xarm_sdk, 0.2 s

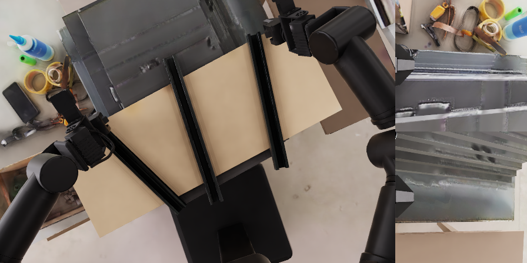R 630 -323 14, 47 7 -88, 15 -99 0, 0. L 538 247 17, 39 5 -92, 15 -99 1, 0. Camera 401 -39 910, 0 2 -100, -33 -94 -2
right.set_servo_cartesian([629.6, -323.1, 13.7, -179.9, -28.1, 8.8])
right.set_gripper_position(0)
left.set_servo_cartesian([538.2, 246.6, 17.0, 179.6, -23.1, 8.8])
left.set_gripper_position(0)

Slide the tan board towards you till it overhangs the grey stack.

right.set_servo_cartesian([621.2, -323.9, 12.8, -179.8, -28.0, 8.8])
left.set_servo_cartesian([525.7, 246.0, 13.7, 180.1, -22.2, 8.6])
